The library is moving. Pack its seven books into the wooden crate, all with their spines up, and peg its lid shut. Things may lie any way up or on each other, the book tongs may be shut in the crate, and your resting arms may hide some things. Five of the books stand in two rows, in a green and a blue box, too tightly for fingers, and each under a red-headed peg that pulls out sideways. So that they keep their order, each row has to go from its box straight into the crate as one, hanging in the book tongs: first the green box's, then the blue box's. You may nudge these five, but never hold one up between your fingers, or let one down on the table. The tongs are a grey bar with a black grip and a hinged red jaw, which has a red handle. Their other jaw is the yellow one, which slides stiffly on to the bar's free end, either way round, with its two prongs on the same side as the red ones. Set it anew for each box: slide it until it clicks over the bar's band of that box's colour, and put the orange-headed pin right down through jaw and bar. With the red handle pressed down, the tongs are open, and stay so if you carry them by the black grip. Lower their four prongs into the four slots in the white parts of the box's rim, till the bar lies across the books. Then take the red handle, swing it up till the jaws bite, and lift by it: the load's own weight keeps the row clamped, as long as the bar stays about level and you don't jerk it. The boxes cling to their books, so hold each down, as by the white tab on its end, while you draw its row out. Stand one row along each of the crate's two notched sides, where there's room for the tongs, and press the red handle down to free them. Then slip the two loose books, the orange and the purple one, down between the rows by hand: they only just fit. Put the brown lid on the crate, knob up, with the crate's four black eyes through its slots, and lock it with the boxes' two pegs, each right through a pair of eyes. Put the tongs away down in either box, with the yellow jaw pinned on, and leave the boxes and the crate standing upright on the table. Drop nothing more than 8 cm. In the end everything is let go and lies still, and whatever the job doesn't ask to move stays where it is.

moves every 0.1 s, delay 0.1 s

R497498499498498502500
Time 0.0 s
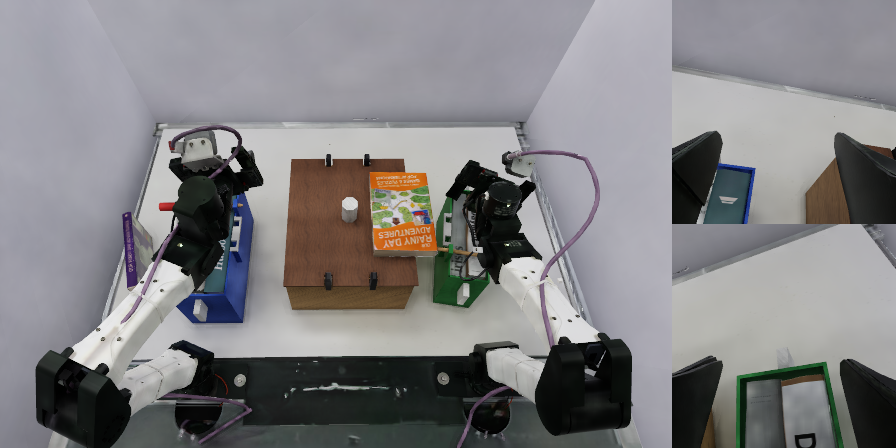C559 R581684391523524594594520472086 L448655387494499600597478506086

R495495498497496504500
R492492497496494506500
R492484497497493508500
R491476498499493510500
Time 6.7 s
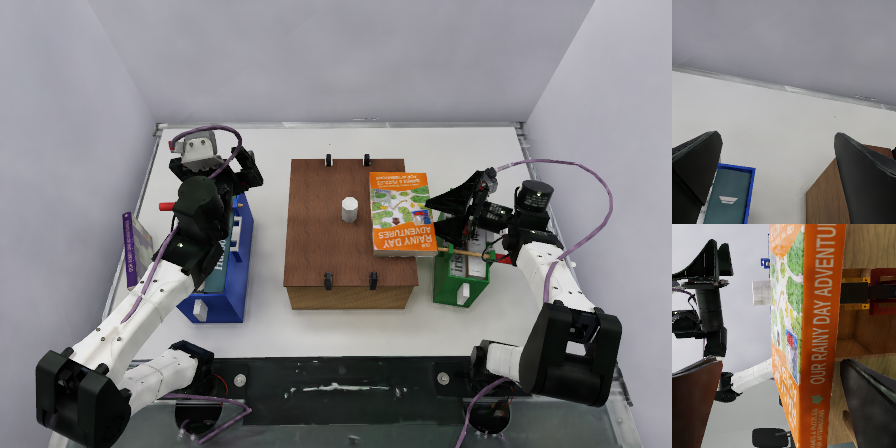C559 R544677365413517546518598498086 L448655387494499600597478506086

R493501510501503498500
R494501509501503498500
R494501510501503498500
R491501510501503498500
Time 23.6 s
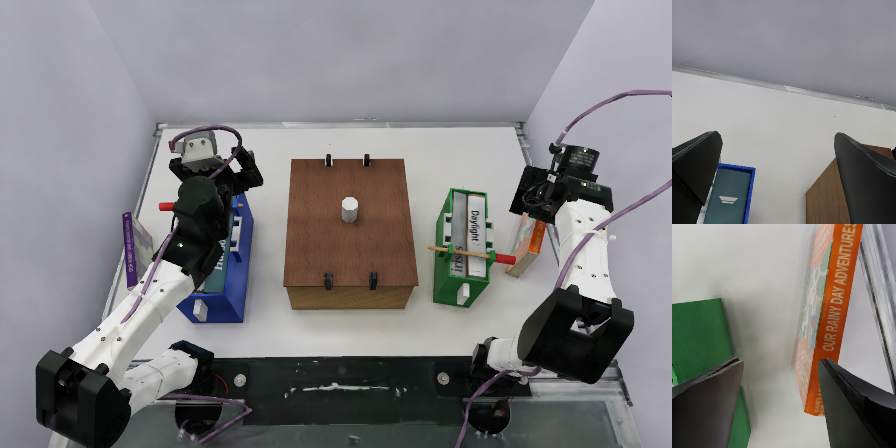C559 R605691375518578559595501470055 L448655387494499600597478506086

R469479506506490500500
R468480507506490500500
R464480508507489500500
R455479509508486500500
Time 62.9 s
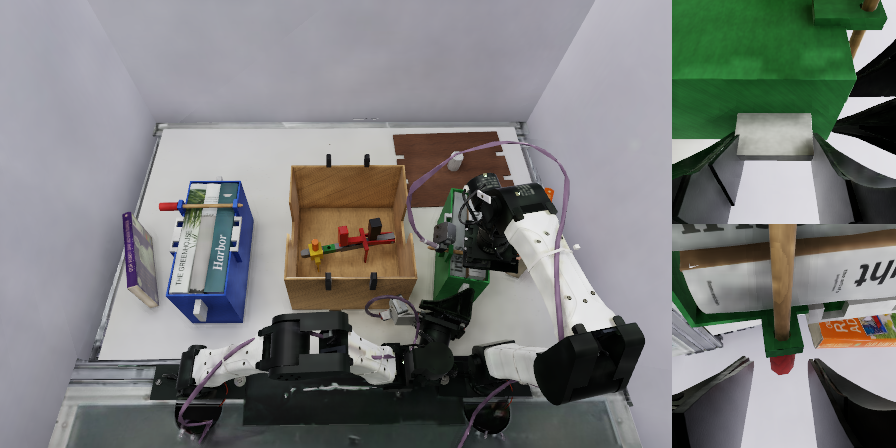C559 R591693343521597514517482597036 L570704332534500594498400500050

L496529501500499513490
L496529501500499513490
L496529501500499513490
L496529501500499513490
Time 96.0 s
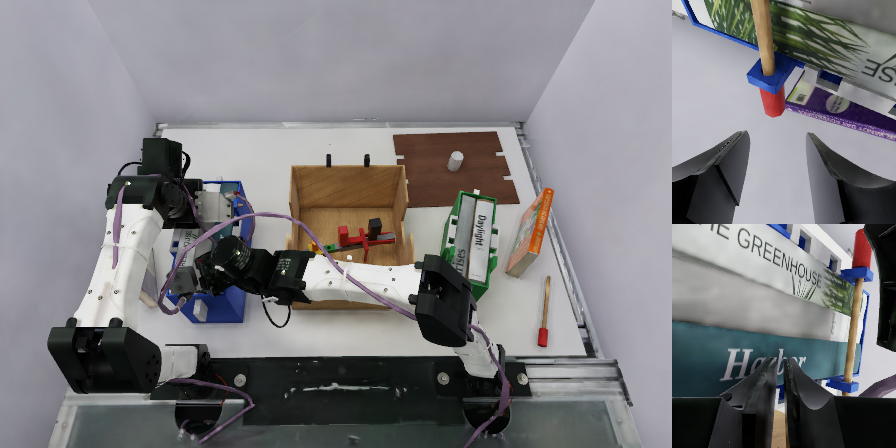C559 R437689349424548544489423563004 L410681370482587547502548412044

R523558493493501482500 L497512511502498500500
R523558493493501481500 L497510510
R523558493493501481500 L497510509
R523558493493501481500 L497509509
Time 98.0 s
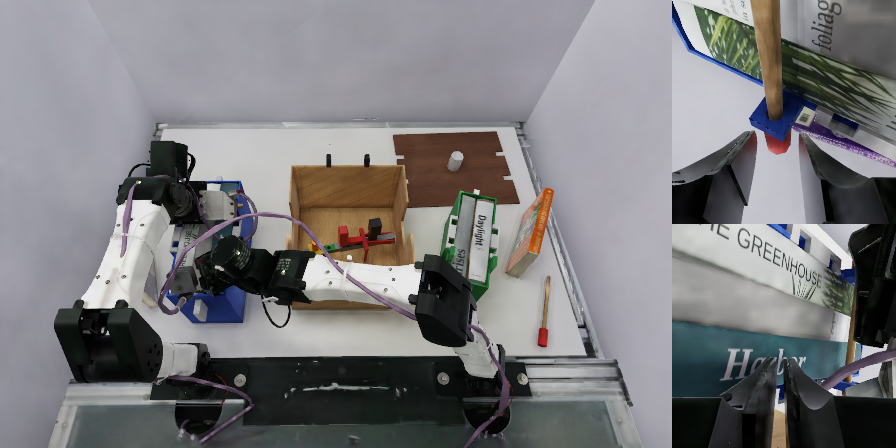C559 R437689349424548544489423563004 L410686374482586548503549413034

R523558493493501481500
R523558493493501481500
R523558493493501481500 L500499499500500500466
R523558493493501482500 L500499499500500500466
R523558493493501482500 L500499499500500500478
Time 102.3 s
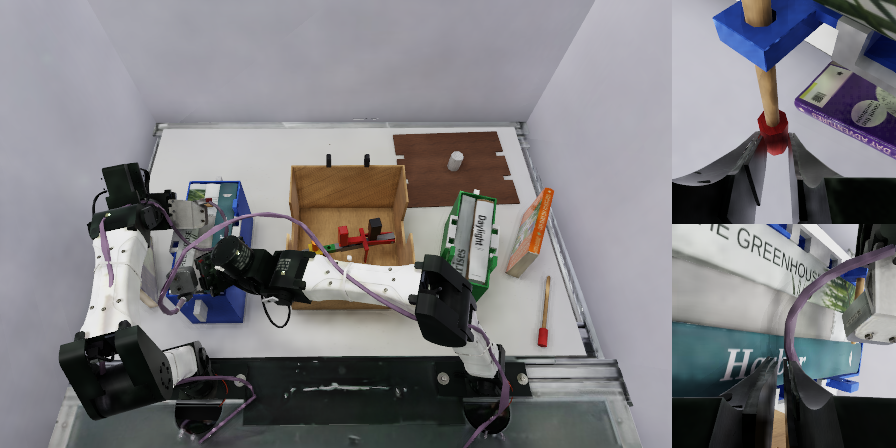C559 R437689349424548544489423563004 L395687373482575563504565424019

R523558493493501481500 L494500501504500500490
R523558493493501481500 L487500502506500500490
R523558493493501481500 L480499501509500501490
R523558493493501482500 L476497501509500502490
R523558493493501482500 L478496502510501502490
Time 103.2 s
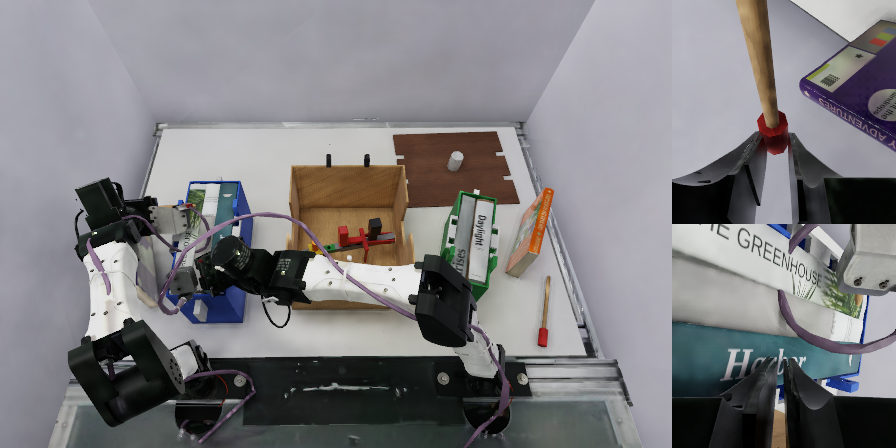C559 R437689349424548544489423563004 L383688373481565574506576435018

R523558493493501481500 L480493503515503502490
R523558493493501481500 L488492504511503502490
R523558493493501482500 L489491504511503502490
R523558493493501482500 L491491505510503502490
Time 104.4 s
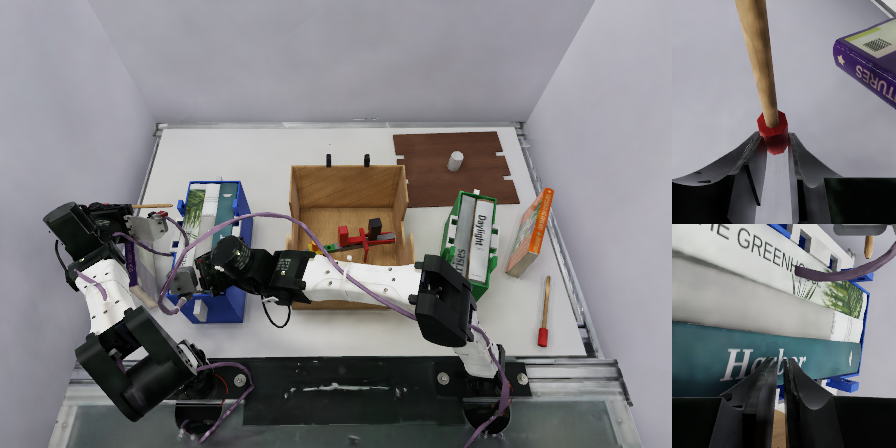C559 R437689349424548544489423563004 L371687373480545587504589455018

R523558493493501481500 L498499504503502500490
R523558493493501481500 L499499503
R523558493493501481500 L499501502
R523558493493501481500 L499502501
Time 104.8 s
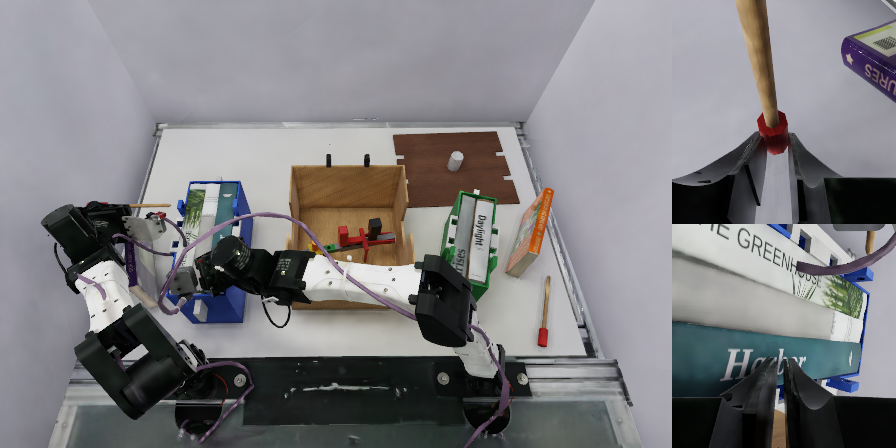C559 R437689349424548544489423563004 L371686374481542589503591458018

R523558493493501481500 L500503501
R523558493493501482500 L500503501
R523558493493501482500 L500502500
R523558493493501481500
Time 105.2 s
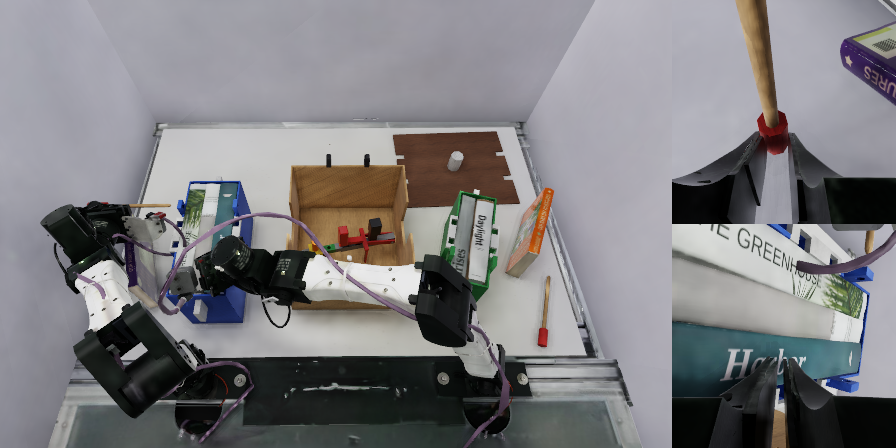C559 R437689349424548544489423563004 L371686374482542589503590457018

R523558493493501481500
R523558493493501481500
R520549494494501484500
R517540495495501487500
R514532496496501490500
R512524497497501493500
R509516498498501495500
R507508499499501498500
R505501499499501499500
R504494500500501500500
R504480500
R504467500
R515460508496506502505
R526462514492510504505
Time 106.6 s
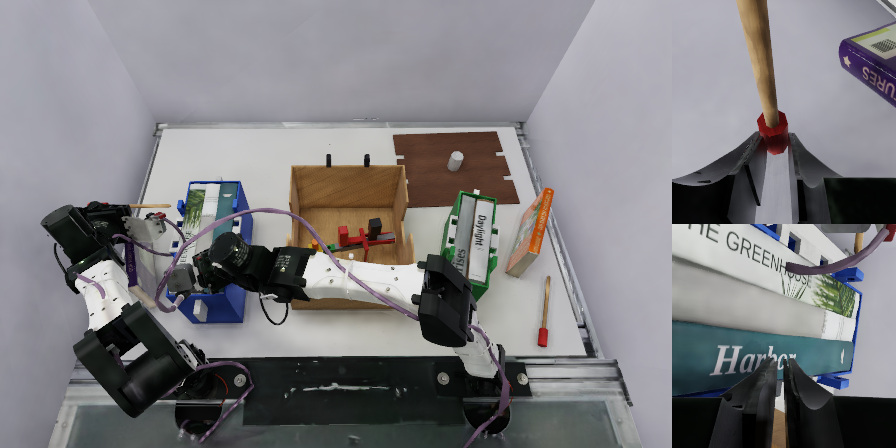C559 R437682349423546544490423563005 L371687374482543589503590457018

R527480512492510502500
R537483517489514504507 L500489500
R542478520487517507507 L501478500
R538478516489516508505 L501475500
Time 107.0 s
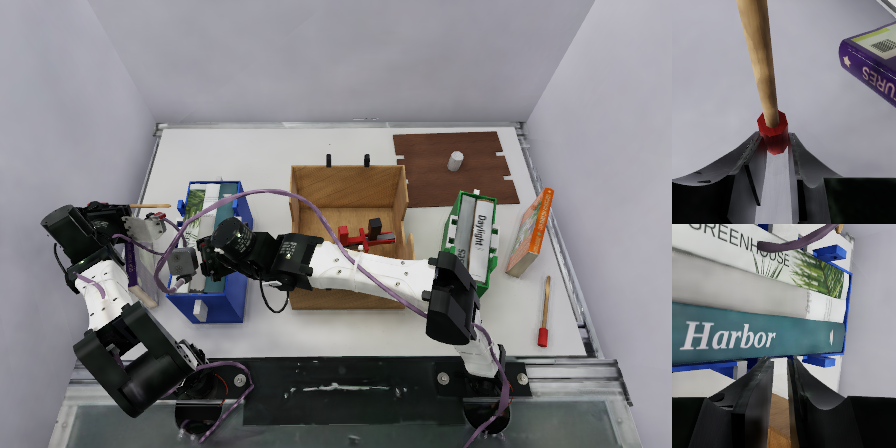C559 R443680353427550547496429570014 L371687374482543588504590456018

R545481518487519509507 L507464502500500499490
R548490517486520508507 L513458503499501498490
R541499512487517505505 L514466502498501497490
R540500513488517505506 L526475504496502494490
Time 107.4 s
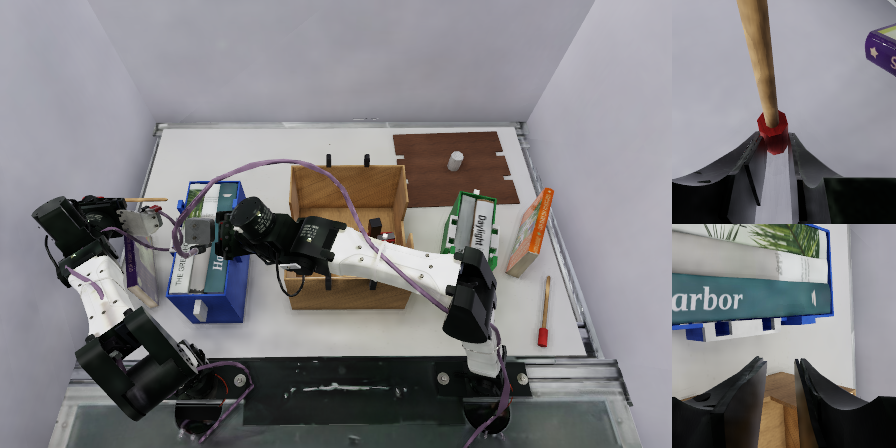C559 R454675358431550552512437577020 L372677375483543589504590457018

R538499511489517506506 L537487504492502490490
R540500510488518506500 L547492505490503487490
R534498508491515505500 L536490502492501490490
R534496509491515506506 L534489498492499490490
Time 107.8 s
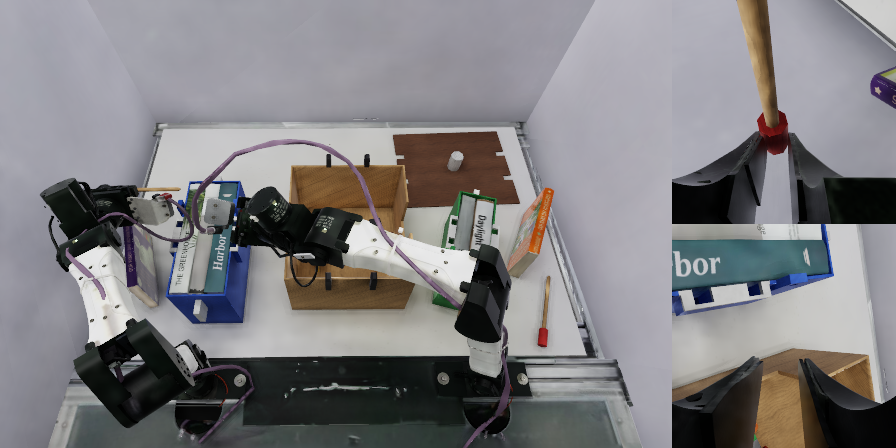C559 R461675361436552556525445580026 L384675378494549587509587451018

R535498508491516506506 L535490496490499489490
R539501508489517506500 L544488499489500488490
R534500507491515505500 L535488498492499490490
R535501507491516505505 L534493494490498489490
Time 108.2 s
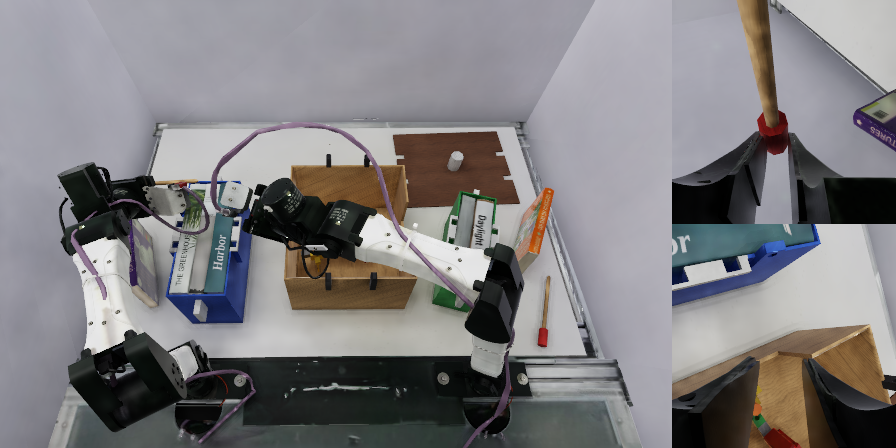C559 R468675364440554559537454581031 L396671379502555583515582445018

R536502506491516505505 L534498489488496488490
R539505506490518505500 L542494489486497487490
R535504505492515504500 L535493491489497489490
R535504505492516504507 L532497485488495490490
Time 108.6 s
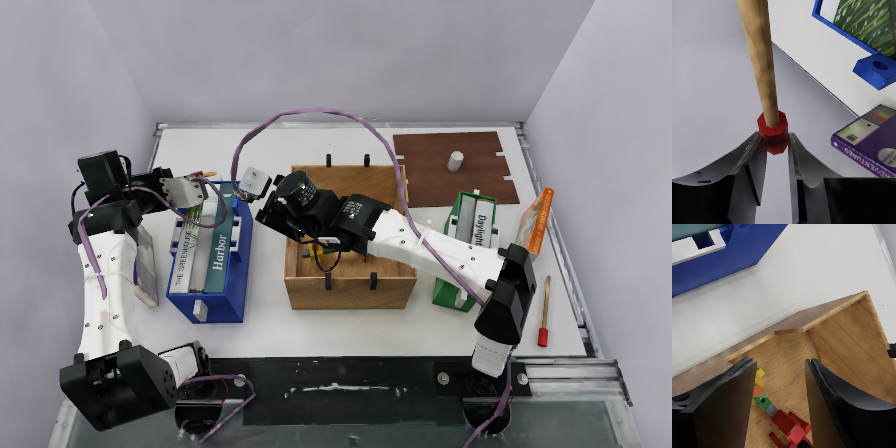C559 R476676366444556561548462579035 L409669378509562578523575438018

R535506504492517504507 L531503479486494490490
R539509505491518504505 L539502475484495489490
R535508504492516504500 L531498479488495492490
R535508504492516504507 L528501476487495494490
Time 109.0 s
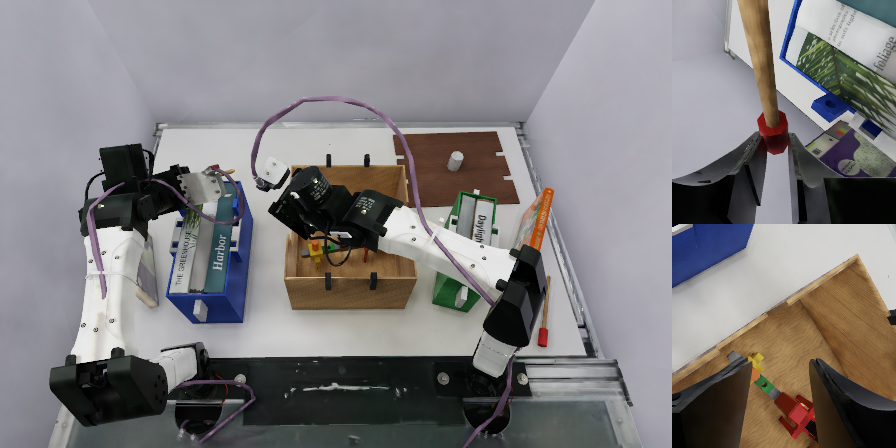C559 R483677368450559564559469575042 L420670374515569571530565430018

R535508503492517504507 L527507472485496496490
R538511503491518504505 L533508468483497497490
R534510502493516503500 L526504473487498498490
R535511501493517503507 L522505470487499500490
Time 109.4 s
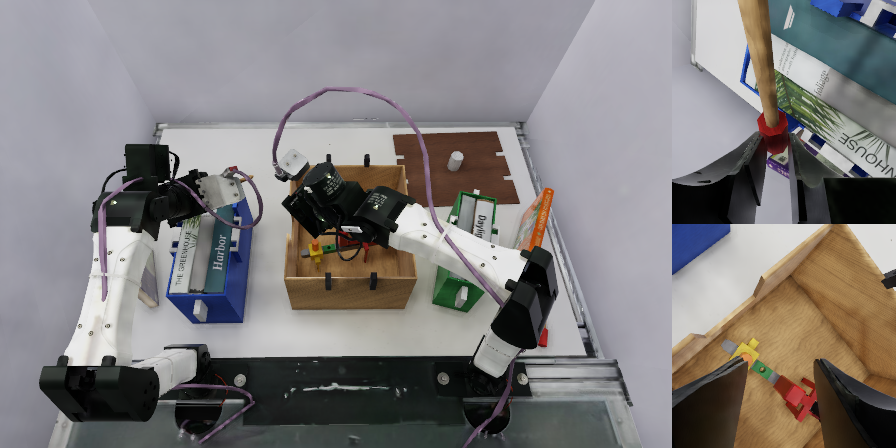C559 R490679369456562565569477569048 L430673367519577561532554422018

R535511500493518503507 L520507466486501502490
R539513500492519503505 L524507460485503502490
R535511500493517502500 L520502466489503502490
R537512499493518502505 L516499464489504503490
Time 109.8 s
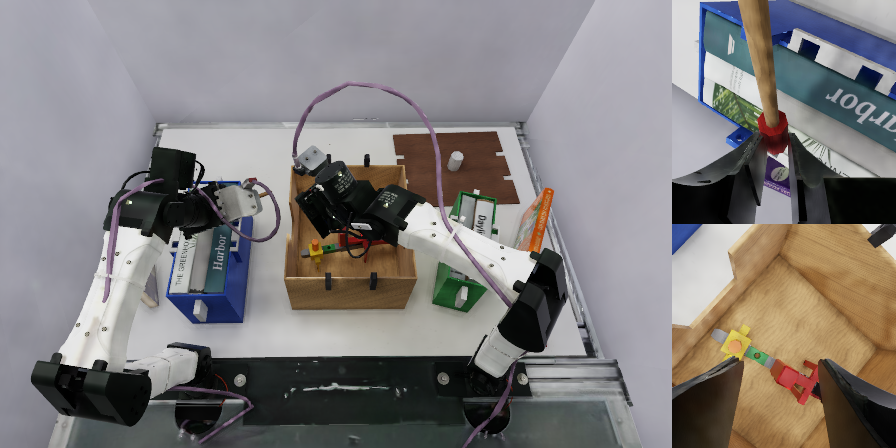C559 R497682370462565566578483561054 L439677359522584550528543414018

R538514498493519503505 L516495461488505504490
R541517497492520503500 L520494457487508505490
R543517498492521503500 L521495454486508506490
R542516497492522503500 L520499452486508508490
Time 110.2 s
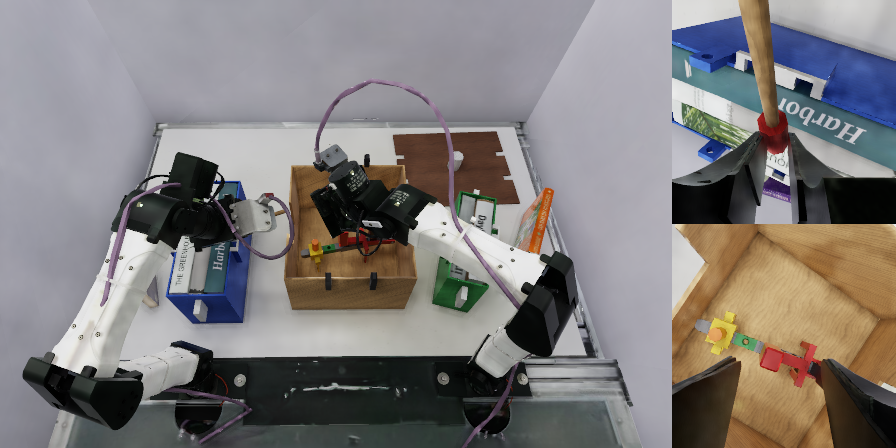C559 R505685370470568566586490550059 L446676349525589539519535408018

R542517496492522503500 L519501451485507509490
R534514495494517502500 L510500464489504508490
R533514495494517501500 L507504466490502509490
R533514495494517501500 L507508466491501509490
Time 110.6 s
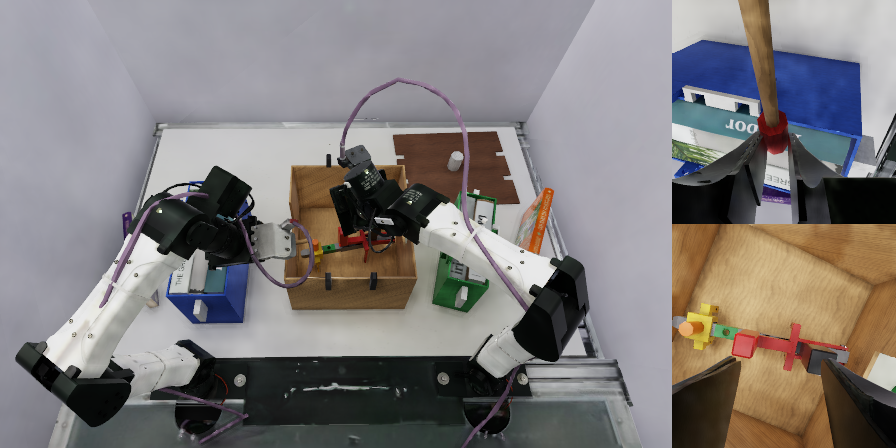C559 R513688370477572566593496537059 L454678338524593526509525404018

R537517495493519502500 L513512460491503511490
R534515495494516501500 L508512467492502510490
R526511495496512500500 L504517469493500511490
R516506494498508499500 L502520472494498512490
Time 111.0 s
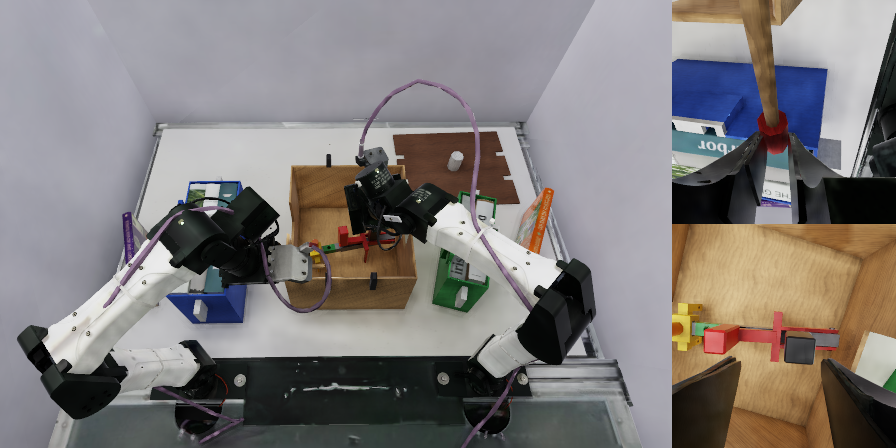C559 R519691370483575564597500525059 L461680329522596519501519402018

R512506494499505498500 L503521472495499512490
R512506495499505498500 L504520473495499511490
R512505495500504498500 L502518480497497511490
R511504496500504498500 L503517483498497510490
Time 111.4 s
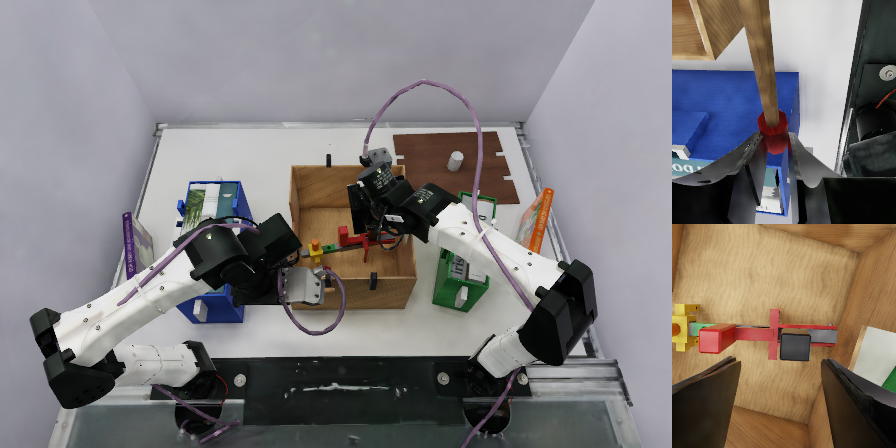C559 R520692369485575564597501523059 L464687321514598513498514401018

R508502497500503498500 L505517484499498510490
R504500500 L505518485499498509490
L505518486499498509490
L504517486500498509490
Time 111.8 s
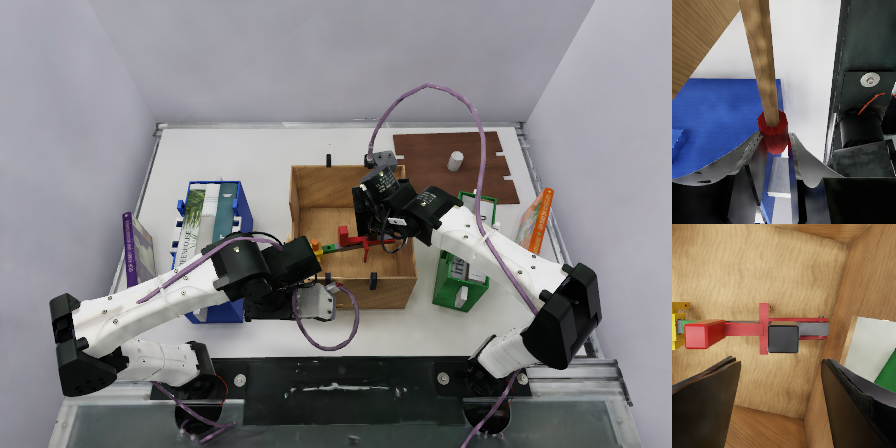C559 R523692368487575565598499520059 L468692315509599510497510401018

L505518488500498509490
L506519489500499509490
L507522489500498510490
L508524488500498510490
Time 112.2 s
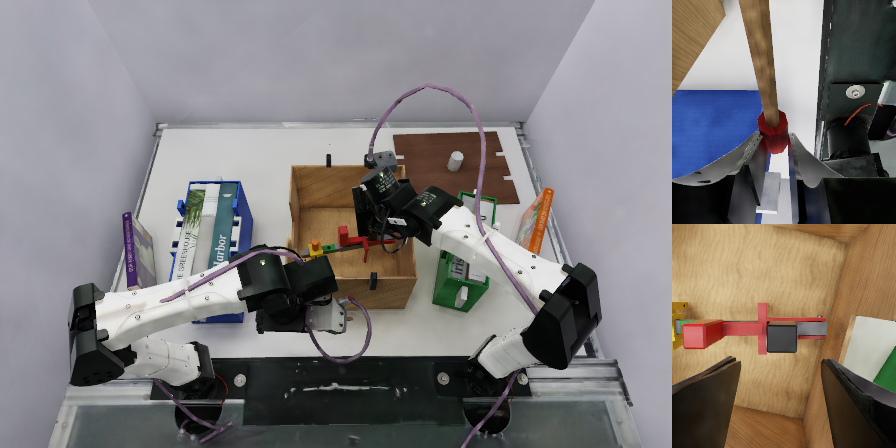C559 R523692368488575565598499520059 L472699312503600507497508400018

L510526490499498511490
L512528493499497511490
L513529496499497511490
L513530497499497511490
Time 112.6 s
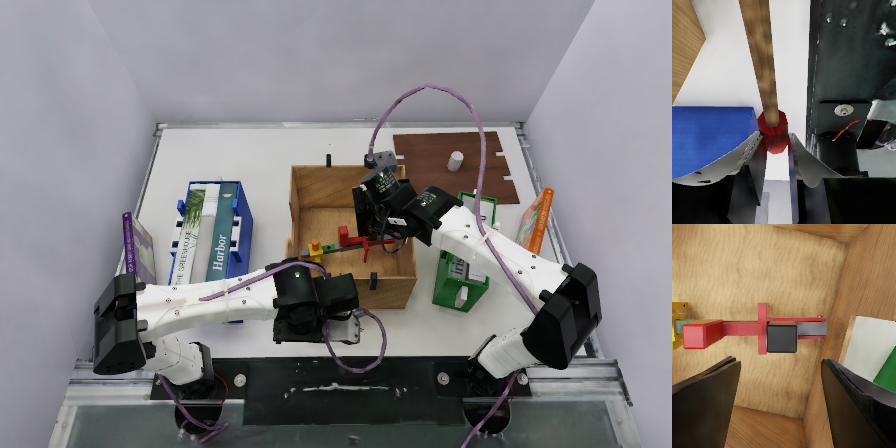C559 R523692368488575565598499520059 L477708309495600505499505400018

L513529499499497510490
L513528501498497510490
L513528502498497508490
L512525502498498507490
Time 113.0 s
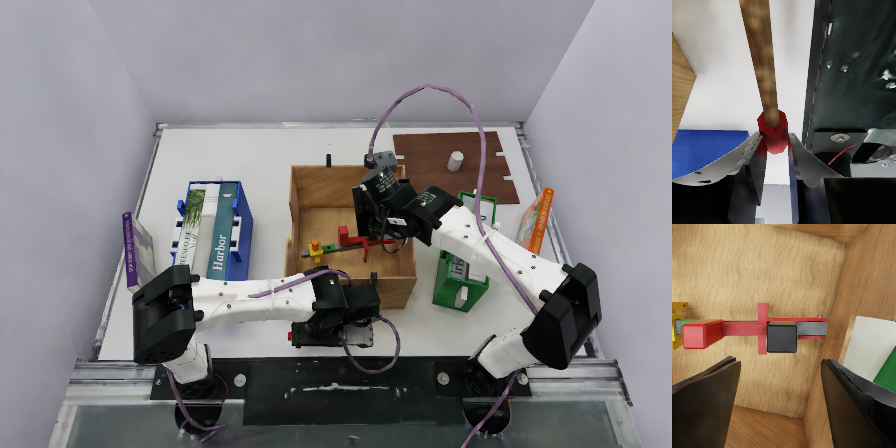C559 R523692368488575565598499520059 L482719310486599502502502400018

L510515502499498504490
L507512501
L504509501
L501509501
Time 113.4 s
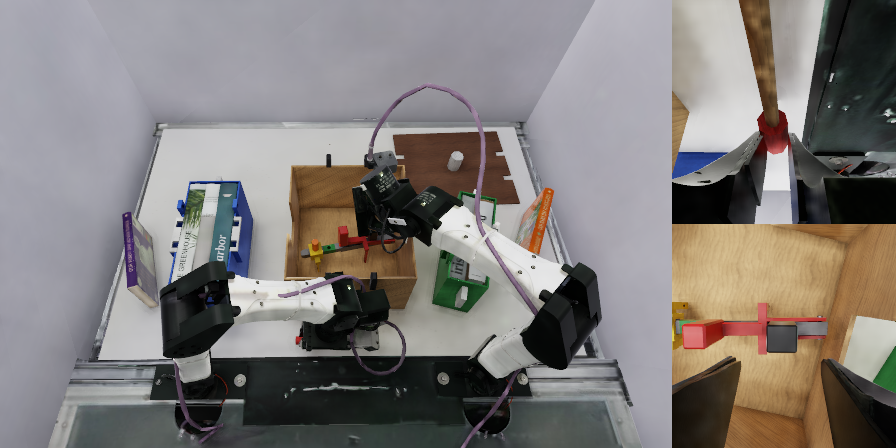C559 R523692368488575565598499520059 L486726310486599501503501400018

L497510500500500504490
L493510499499500505490
L490510498499500506490
L488509498499500507490
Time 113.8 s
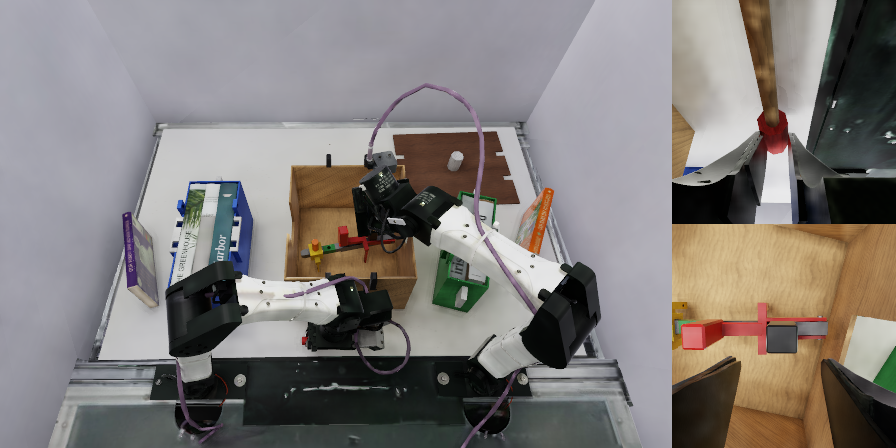C559 R523693368488576564598499520059 L488729310488599501503501400018

L488508498500500506490
L488508498500500506490
L488506498500500506490
L489503498500501506490
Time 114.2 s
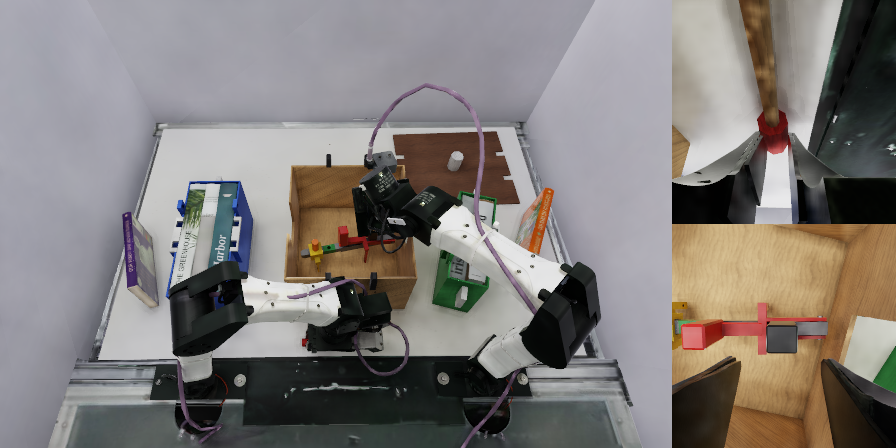C559 R523693368488576564598499520059 L487731310488599501503501400018

L489501498500501507490
L488501498499501507490
L488501498499500507490
L488501498499501507490
L489501498500501506490
L489501498500501506490
L489501499500500506490
L489501499500500506490
R499507502 L489501499500500506517
R498514504500500501500 L489501499500501506517
R497521506 L491487499500501506515
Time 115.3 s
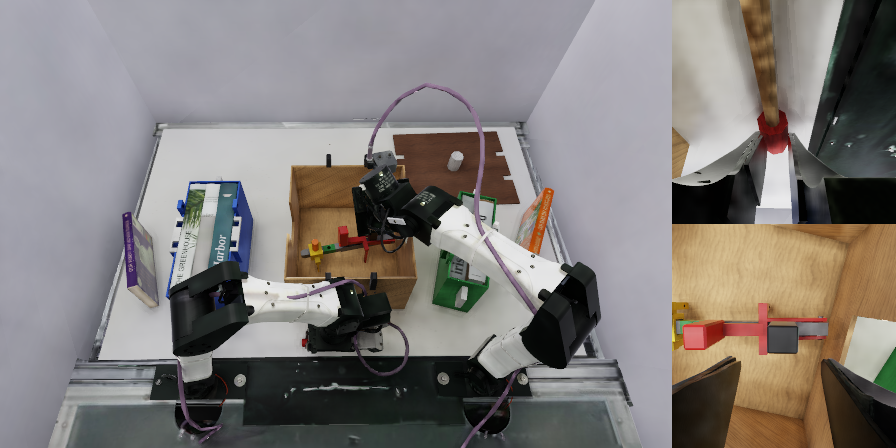C559 R522692369487575564598499520059 L487732310487599501503501400032

R497527508500501502500 L494470499500500505500
R498530507 L500454496501500499500
R498528507 L508444495502500492500
R498521506 L507449494502501490500
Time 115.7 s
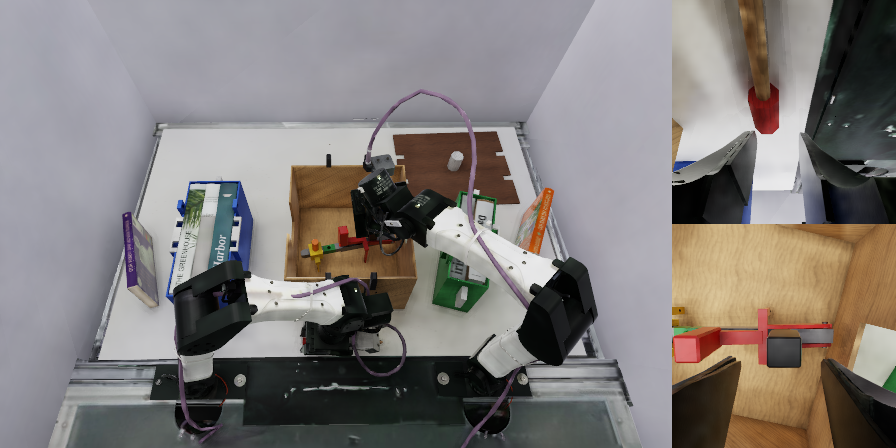C559 R522699370487576564598500519059 L485726310482598499504500400034

R498520505 L507446492504501485500
R499520504 L507445490505500481500
R500520503 L507452491504500482500
R500517502500500500494 L506448497505497478500
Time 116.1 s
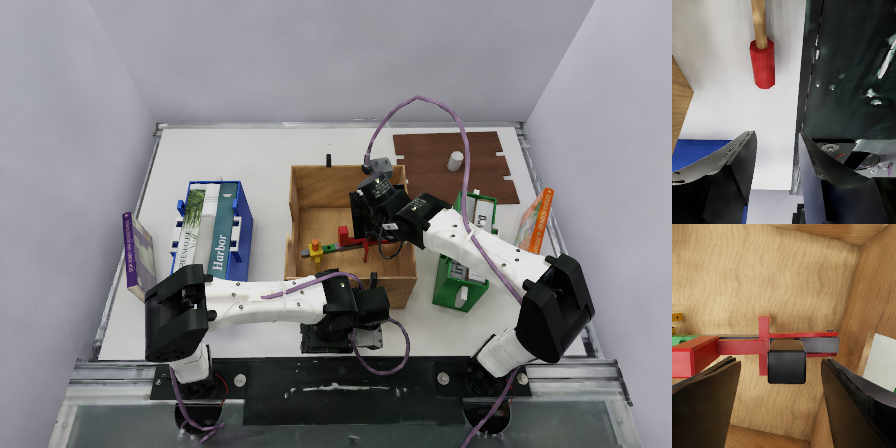C559 R521702372487575564598501519059 L486714307495600503503503400034

R501512502500500500494 L505448503505495476500
R501510501500500500495 L505458504504496480500
R502509500500500500493 L504455508506495479500
R502510499499500499493 L502453512507493479500
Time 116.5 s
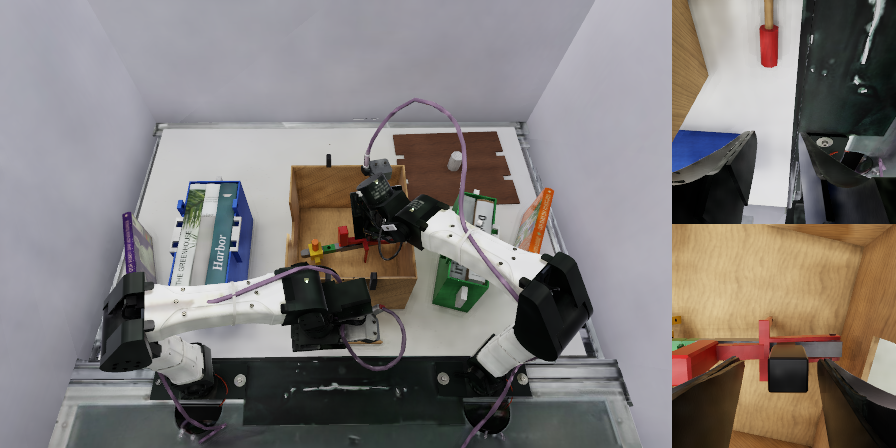C559 R520703372486575565598501519052 L486703307512599507507506400034

R502510499499500499495 L503459513506493482500
R502509499499500499492 L503455517509492480500
R502506499500500499493 L504457519510492481500
R501503500500500500495 L504460521510492482500
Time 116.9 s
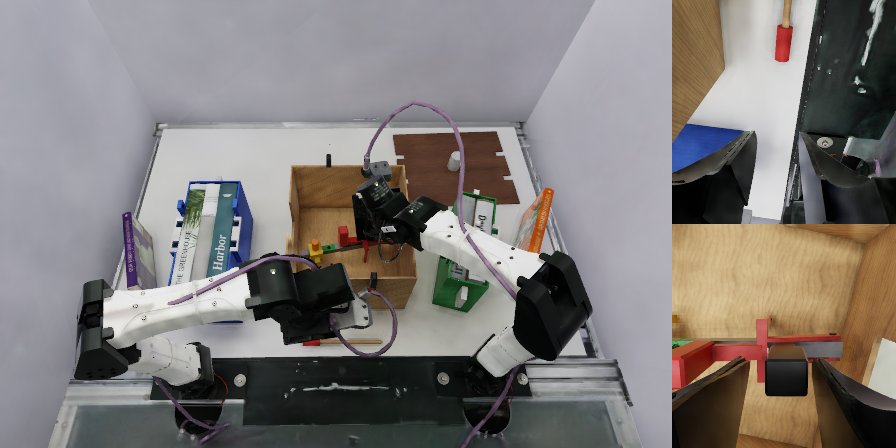C559 R521705372487576564598501519041 L485695310524596512514509401034

L505465518509493485500
R500498501501500500460 L508469518508493486500
R500499500500500500460 L509472517507494487500
R500499500500500500473 L510473518507494487500
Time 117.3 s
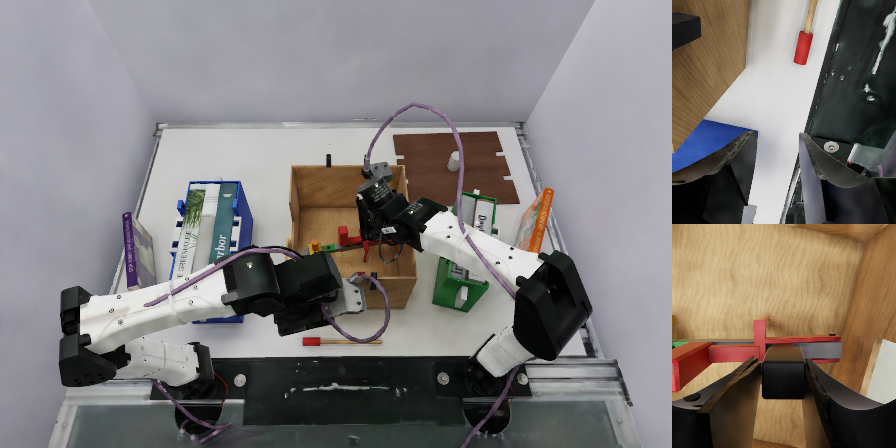C559 R521705372487576564598501519026 L484690314529594518521513403034

R500498500500500500475 L511472517507494486500
R500499500500500500475 L512472516507495485500
R500499500500500500475 L512472515507496485500
L512472516507496485500
